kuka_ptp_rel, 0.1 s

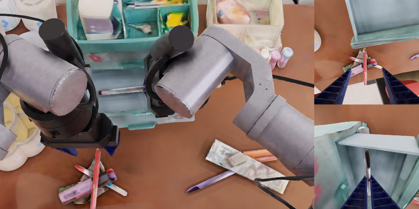R joints -65 -15 39 -61 -37 67 43, 548 11 99, 42 17 -89, -91 1 -42, 8. L joints -59 34 -37 -75 62 94 59, 426 126 100, 0 -14 -99, -16 -98 14, 68. Camera 143 38 859, 43 -5 -90, -11 -99 0

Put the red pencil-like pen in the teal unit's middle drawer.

R: GRIP(0.0)
L: GRIP(63.8)
